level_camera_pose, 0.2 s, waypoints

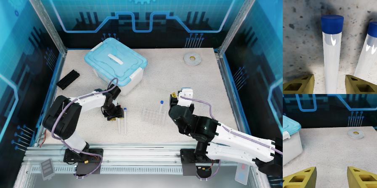R 172 684 391, 1 25 97, 100 -1 -1, 34. L -138 936 379, 25 96 -9, 96 -24 12, 34. Camera 953, 0 87 50, 100 0 0
R543671348501525597600499499034 L465734345525596491596476512034

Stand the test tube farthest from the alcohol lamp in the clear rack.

L465734345525596491596476512030
